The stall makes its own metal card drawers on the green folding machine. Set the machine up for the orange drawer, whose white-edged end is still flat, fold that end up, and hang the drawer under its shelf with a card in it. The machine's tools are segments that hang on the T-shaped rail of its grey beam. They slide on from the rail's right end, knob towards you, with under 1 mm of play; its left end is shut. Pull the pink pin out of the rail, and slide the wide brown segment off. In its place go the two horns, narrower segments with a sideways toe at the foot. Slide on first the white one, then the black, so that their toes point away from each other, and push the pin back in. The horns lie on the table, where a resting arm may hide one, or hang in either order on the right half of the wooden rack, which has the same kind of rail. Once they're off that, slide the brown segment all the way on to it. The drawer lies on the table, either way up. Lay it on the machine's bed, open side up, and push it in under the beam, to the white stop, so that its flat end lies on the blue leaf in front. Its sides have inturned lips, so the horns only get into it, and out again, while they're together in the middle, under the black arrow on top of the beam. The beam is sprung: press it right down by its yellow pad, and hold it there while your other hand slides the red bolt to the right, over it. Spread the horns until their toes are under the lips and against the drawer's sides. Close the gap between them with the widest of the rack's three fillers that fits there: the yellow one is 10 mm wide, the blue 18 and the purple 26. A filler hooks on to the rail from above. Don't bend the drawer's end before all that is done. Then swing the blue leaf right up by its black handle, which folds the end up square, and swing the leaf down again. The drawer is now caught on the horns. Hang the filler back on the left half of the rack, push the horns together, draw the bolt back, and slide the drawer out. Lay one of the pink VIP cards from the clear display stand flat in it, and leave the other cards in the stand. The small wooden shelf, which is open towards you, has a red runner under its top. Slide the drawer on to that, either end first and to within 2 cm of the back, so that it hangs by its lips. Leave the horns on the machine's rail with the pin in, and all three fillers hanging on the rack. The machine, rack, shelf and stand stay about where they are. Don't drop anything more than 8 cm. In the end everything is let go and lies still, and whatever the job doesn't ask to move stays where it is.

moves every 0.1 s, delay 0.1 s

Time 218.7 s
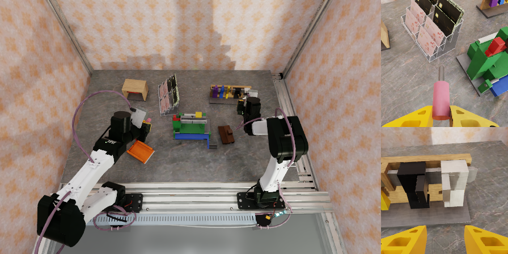C561 R577722410507544590600500493033 L453699365534558574591501458014

R504488505507500498500
R504487505507500498500
R504488504507500498500
R504488504507500498500
R504489504506500498500
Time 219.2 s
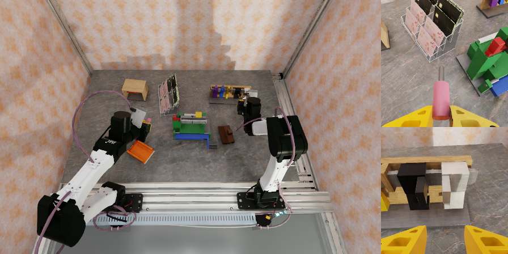C561 R577721411506542591600499493033 L453699365534558574591501458014

R502491503505500499500
R501494502503500499500
R500497501
hold
hold
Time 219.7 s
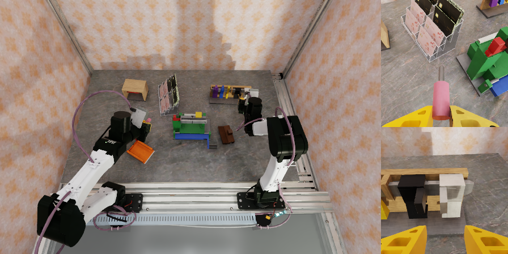C561 R578719412507538592600498493033 L453699365534558574591501458014

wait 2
R501502508500500500490
R501503516500500501490
R501504521500500501491
R500499525
R500495522
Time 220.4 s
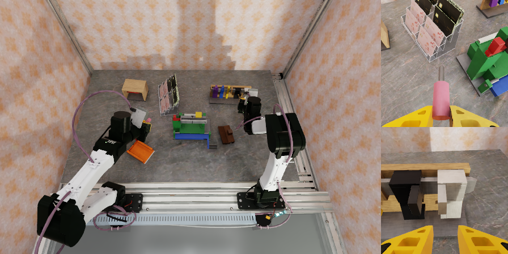C561 R578722416507539592600498493020 L453699365534558574591501458014

R501496519
R504496514500499500495
R506497511499499500495
R506497509
R507500508
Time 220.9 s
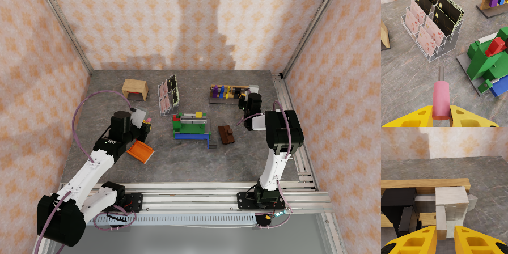C561 R580721420507537593600499493015 L453699365534558574591501458014

R507502507
R508503506
R506503505
R503503504
R501503504
